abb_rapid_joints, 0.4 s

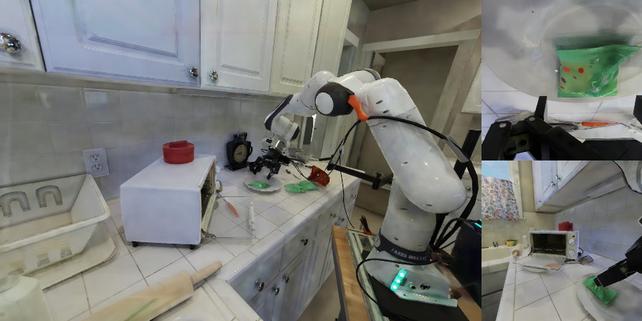R joints -11 35 -40 -102 59 99 -139, 516 -305 61, 28 57 -77, -90 44 0, 88. Camera 326 628 448, 30 -90 -30, -94 -33 6
MoveAbsJ [-10.6,34.6,-40.0,-102.5,58.8,99.3,-139.3], vmax, fine, tool0;
g_MoveTo 87.8;

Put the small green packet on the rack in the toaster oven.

MoveAbsJ [-11.7,35.3,-39.3,-101.7,58.5,98.6,-139.9], vmax, fine, tool0;
g_MoveTo 87.6;
